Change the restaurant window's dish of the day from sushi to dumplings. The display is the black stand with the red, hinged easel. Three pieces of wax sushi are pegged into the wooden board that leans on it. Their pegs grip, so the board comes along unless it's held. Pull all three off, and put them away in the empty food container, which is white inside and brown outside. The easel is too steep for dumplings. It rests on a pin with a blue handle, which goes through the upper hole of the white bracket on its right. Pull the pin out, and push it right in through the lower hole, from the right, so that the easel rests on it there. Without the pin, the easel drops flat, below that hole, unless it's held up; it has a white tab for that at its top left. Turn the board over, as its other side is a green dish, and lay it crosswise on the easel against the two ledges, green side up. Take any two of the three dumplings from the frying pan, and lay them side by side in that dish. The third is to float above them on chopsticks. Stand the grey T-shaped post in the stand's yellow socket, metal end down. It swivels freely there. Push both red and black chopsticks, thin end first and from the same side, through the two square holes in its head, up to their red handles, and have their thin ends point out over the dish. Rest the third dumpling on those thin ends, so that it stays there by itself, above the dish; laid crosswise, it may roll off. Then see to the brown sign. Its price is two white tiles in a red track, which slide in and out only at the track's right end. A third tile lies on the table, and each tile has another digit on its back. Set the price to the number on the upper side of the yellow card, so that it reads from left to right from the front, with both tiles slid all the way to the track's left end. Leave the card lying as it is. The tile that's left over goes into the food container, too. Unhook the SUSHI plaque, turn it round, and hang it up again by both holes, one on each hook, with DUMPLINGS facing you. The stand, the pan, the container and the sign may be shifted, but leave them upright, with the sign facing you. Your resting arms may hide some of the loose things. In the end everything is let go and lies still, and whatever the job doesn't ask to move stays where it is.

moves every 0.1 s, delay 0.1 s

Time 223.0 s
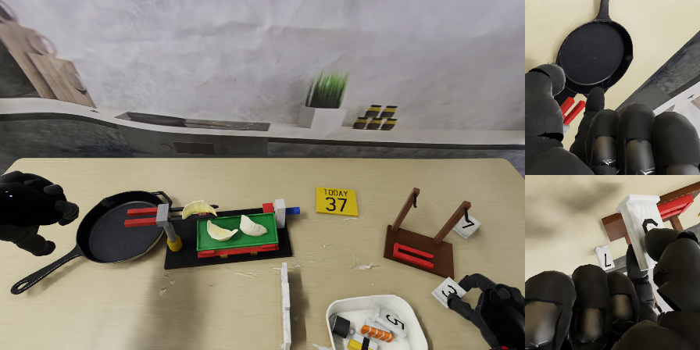C546 R587631306457560568416501446007e549591181 L412595314492600500499500600033e401587210

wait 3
R505500507500493500496
R511500513501486500496
R518499515501484498496
R517501515501484498496
R517501516501484499496
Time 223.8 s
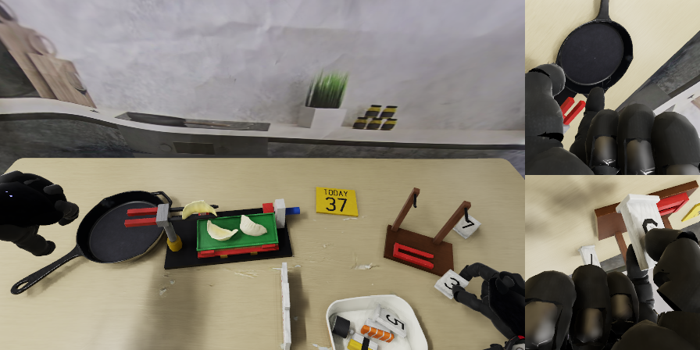C546 R591631312443559557431503428007e561591186 L412595314492600500499500600033e401587210

R517501515500484499496
R517501515501485498496
R517501516501485498496
R510501510500491499496
